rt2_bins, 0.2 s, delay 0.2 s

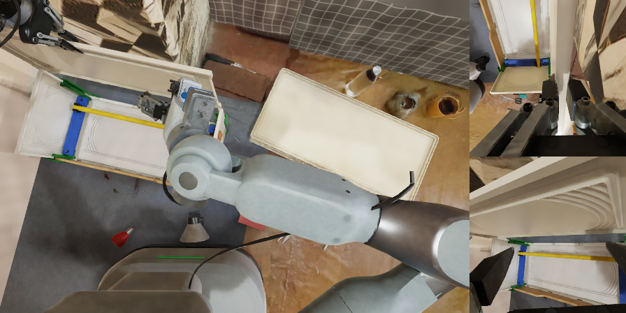R 496 -34 537, 59 36 -72, -8 -86 -50, 101. L 603 167 564, -6 -25 -97, 97 -23 0, 9. Camera 303 -199 1137, 9 2 -100, 0 -100 -2

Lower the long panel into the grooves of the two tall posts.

0 127 128 123 124 133 133 0 128 128 128 128 128 128 255
